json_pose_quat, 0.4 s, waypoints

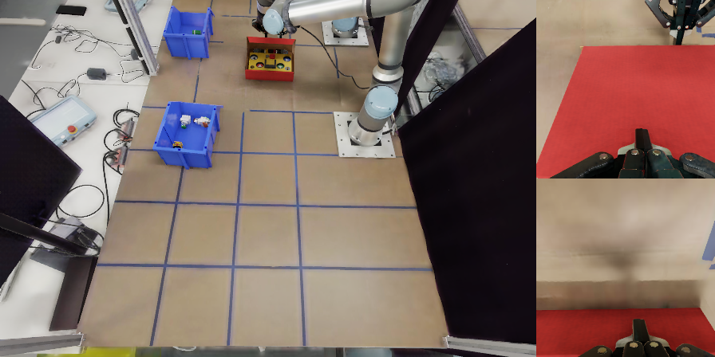R 374 -216 46, 2 57 -82, -100 3 0, 0. L 453 -63 187, -2 -34 -94, -100 4 0, 1. Camera 465 1133 1020, -3 -46 -89, -100 -1 3
{"right": {"position": [0.374, -0.216, 0.046], "rotation": [0.215, -0.663, 0.685, 0.211], "gripper": 0.000}, "left": {"position": [0.453, -0.063, 0.187], "rotation": [0.126, 0.684, -0.709, 0.118], "gripper": 0.001}}

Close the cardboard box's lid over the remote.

{"right": {"position": [0.374, -0.217, 0.045], "rotation": [0.213, -0.663, 0.686, 0.210]}, "left": {"position": [0.448, -0.043, 0.157], "rotation": [0.126, 0.687, -0.706, 0.119], "gripper": 0.000}}
